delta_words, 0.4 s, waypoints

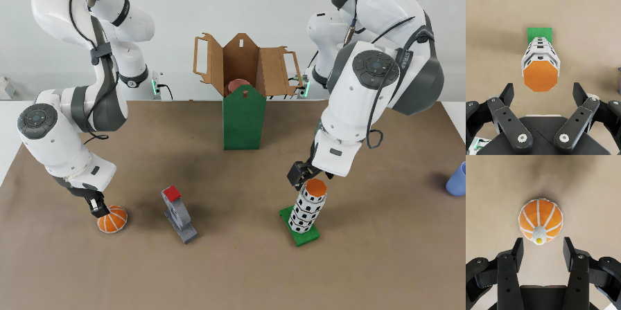R -334 763 376, 1 100 1, 48 1 -88, 51. L 203 639 380, -4 100 2, -92 -3 -38, 86. Camera 878, 2 81 58, 100 -2 0

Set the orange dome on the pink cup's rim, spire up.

R right 0 tipaway 0 close 1 L right 9 down 11 near 13 tipnear 1 tipright 2 open 1
